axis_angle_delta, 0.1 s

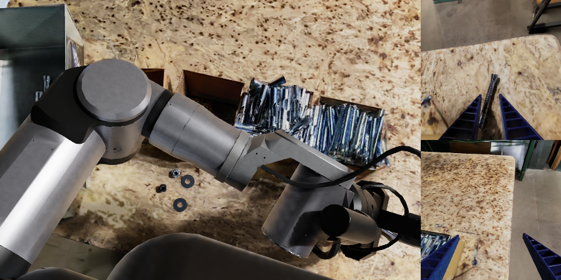R 437 -313 199, 78 23 -59, 26 -96 -2, 103. L 264 -265 25, 9 -65 -75, -99 0 -12, 30. Camera 148 6 737, 24 7 -97, 29 -96 0

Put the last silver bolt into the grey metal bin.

left position: 0.2 -0.6 -0.9; rotation: 0.53 -0.11 0.84 0.2; gripper: 2.6
